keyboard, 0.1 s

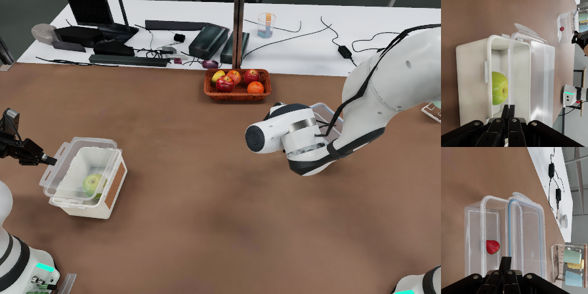R 305 736 667, 63 54 56, 48 -84 27, 1. L -525 700 514, 84 54 -6, 54 -84 -6, 2. Camera 863, 0 78 63, 100 0 0

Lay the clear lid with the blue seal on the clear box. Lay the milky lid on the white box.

R> x1 L> x2
